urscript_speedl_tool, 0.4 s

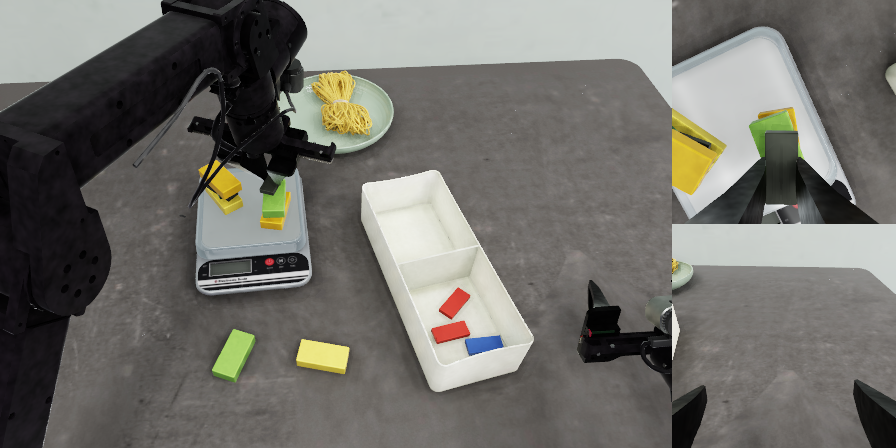R 318 499 340, -3 28 96, 100 -4 4, 88. L -81 498 510, 7 97 22, 95 1 -32, 17. Camera 609, 0 76 65, 100 0 0

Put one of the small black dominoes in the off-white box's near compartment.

speedl(in_tool([0.000, 0.000, 0.000, 0.00, 0.00, 0.00]), a=5) # right
rq_move(0) # right
speedl(in_tool([-0.061, 0.199, -0.012, -0.15, 0.00, 0.67]), a=5) # left
rq_move(255) # left
